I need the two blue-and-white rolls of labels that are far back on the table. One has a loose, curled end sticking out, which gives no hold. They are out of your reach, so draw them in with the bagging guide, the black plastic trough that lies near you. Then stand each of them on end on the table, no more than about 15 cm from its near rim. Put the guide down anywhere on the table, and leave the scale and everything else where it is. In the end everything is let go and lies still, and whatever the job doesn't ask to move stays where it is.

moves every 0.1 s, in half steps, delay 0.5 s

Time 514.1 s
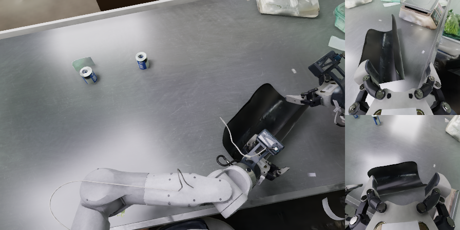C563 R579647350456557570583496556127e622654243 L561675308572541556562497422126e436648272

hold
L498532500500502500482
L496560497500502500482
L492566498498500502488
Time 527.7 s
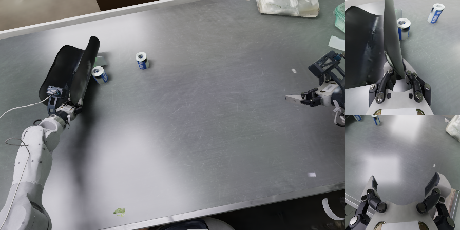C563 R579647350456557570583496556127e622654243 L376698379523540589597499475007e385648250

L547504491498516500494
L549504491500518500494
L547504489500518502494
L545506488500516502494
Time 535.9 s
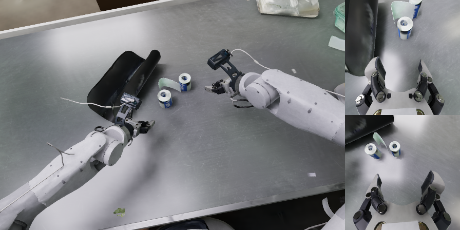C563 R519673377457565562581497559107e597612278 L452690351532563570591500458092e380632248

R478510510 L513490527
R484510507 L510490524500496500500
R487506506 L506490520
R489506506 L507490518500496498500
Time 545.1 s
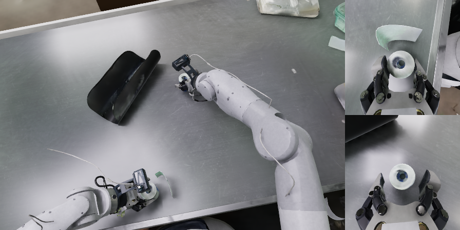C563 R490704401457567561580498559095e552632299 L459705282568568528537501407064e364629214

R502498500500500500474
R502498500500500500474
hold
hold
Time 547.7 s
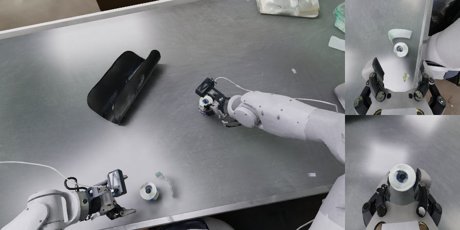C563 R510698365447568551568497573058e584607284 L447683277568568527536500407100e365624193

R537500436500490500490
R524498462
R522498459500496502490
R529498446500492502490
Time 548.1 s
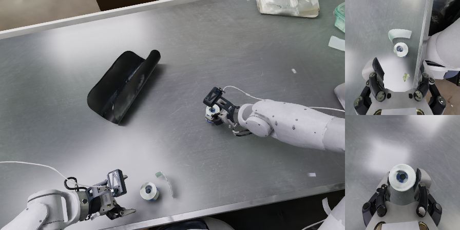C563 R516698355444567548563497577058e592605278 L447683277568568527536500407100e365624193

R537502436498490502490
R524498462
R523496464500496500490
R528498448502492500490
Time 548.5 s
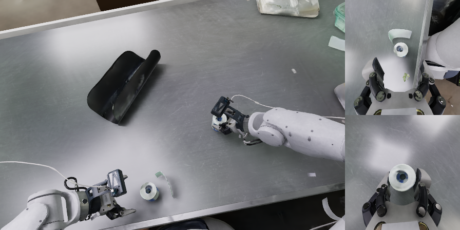C563 R522698345442568545559497581058e599604272 L447683277568568527536500407100e365624193

R537500436500490502490e540508441
R524500462e528508461
R523498464500496500490
R530498449502492500490
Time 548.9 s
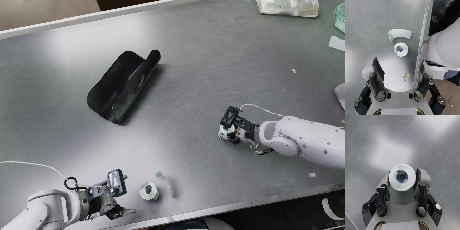C563 R528698335439568541554498584058e606604264 L447683277568568527536500407100e365624193

R537500436500490500490
R526500462
R526500462500496500490
R532500449500492500490
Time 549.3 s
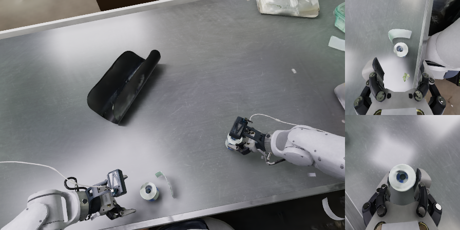C563 R534698325436568537549498587058e611604255 L447683277568568527536500407100e365624193

R538504440498492500490
R534508450500494500490
R528512459500496500490
R523510466500496500490
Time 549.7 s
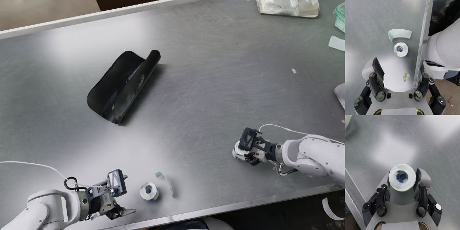C563 R539698315434567534544497590058e612601247 L447683277568568527536500407100e365624193

R517508473
R509504485
R506508491
R508510491500498498490
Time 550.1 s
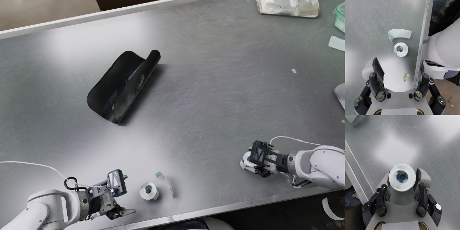C563 R545699305432567530538497592058e611597242 L447683277568568527536500407100e365624193

R508512489
R503510493e509510496
R503512493e509512496
R503510494
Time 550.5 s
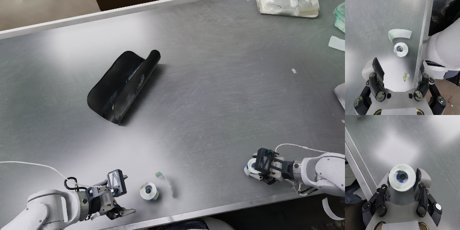C563 R548701300432567529537498593058e611596240 L447683277568568527536500407100e365624193

R505508493
R503506494
R502504498
hold
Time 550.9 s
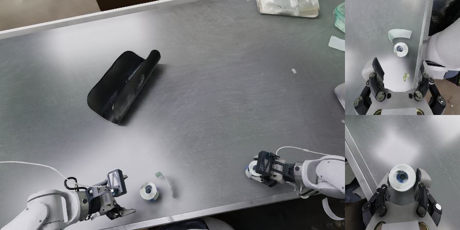C563 R549703298432568528536497593058e612597239 L447683277568568527536500407100e365624193

hold
hold
R500502500500500500537
R500502500500500500537
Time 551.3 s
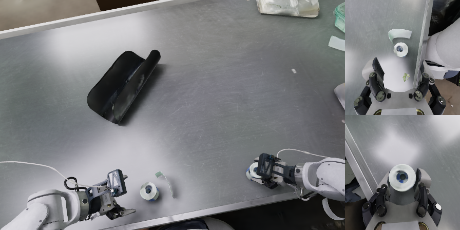C563 R550705297432568528536497593058e612597239 L447683277568568527536500407100e365624193

R500500500500500500530
R502500498500500500511
hold
hold
hold
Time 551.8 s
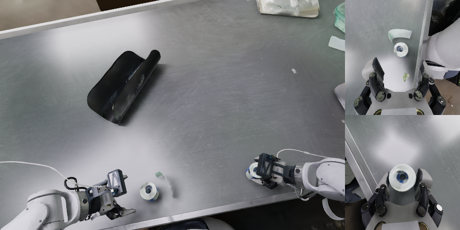C563 R550705297432567528536497593074e612598239 L447683277568568527536500407100e365624193

hold
R515468495
R533438490
R543424490500500498505
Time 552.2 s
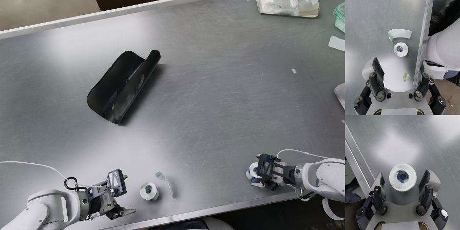C563 R550705297432567528536497593094e612598239 L447683277568568527536500407100e365624193

R541426488500500498505
R541424488502502498505
R543424490
R527454497
R512486502
hold
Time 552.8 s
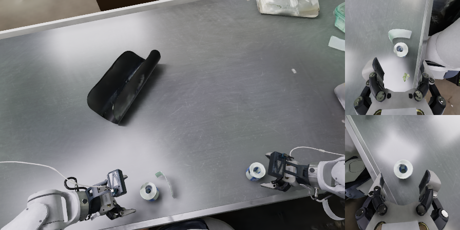C563 R555695295431567527535498594095e607589233 L447683277568568527536500407100e365624193

hold
hold
hold
hold
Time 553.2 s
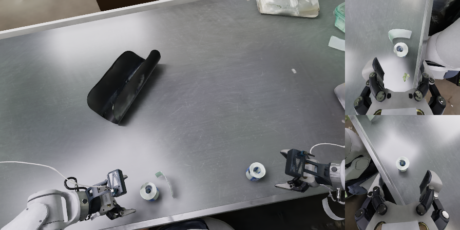C563 R562682293432568528536497593100e600582222 L447683277568568527536500407100e365624193

hold
hold
hold
hold
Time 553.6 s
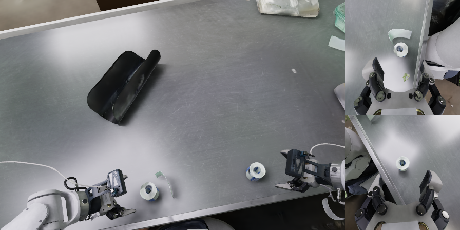C563 R562682293432568528536497593100e600582222 L447683277568568527536500407100e365624193

hold
hold
hold
hold
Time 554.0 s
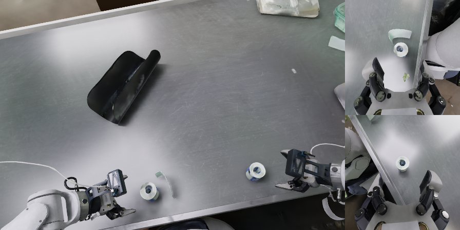C563 R563682293432568528536497593100e600582222 L447683277568568527536500407100e365624193

hold
hold
hold
hold
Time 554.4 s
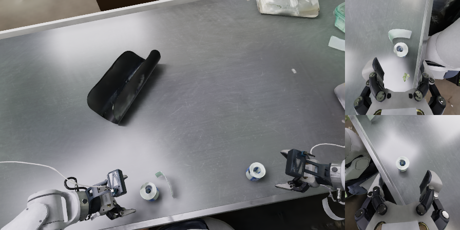C563 R562682293432568528536497593100e600582222 L447683277568568527536500407100e365624193

done
